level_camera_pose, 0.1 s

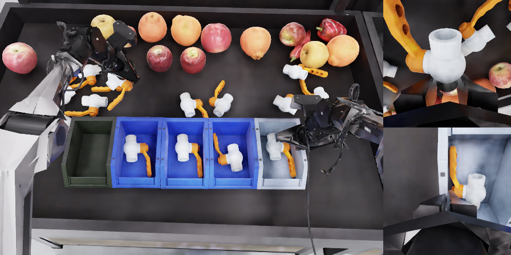R 283 772 367, 0 99 14, -100 0 1, 3. L -173 735 580, 24 91 35, -73 -7 68, 28. Camera 845, 1 88 48, 100 -1 0
R571693342500599514400500501003 L457684395524591535427493568028

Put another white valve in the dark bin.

R571693343500599516400500500000 L457682396525589537427492568013
